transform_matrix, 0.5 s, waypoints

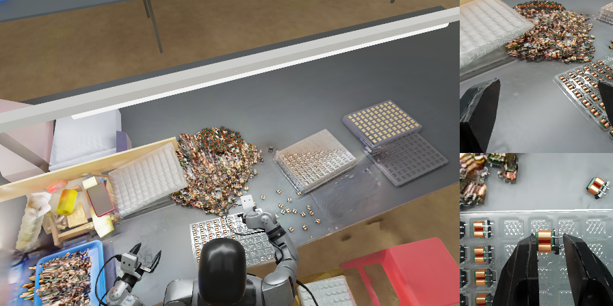R 333 -79 56, 48 11 -87, 21 -98 -1, 20. L 159 285 182, 90 -35 -25, -34 -94 9, 80. Camera -87 -10 1133, 57 0 -82, -1 -100 -1
right matrix: 0.850 0.210 0.482 0.333 0.179 -0.978 0.110 -0.079 0.495 -0.007 -0.869 0.056; gripper: 0.020
left matrix: 0.270 -0.337 0.902 0.159 -0.002 -0.937 -0.349 0.285 0.963 0.093 -0.254 0.182; gripper: 0.080

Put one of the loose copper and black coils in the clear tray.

right matrix: 0.847 0.228 0.480 0.335 0.195 -0.974 0.118 -0.046 0.495 -0.007 -0.869 0.047; gripper: 0.000
left matrix: 0.270 -0.337 0.902 0.159 -0.002 -0.937 -0.349 0.285 0.963 0.092 -0.254 0.182
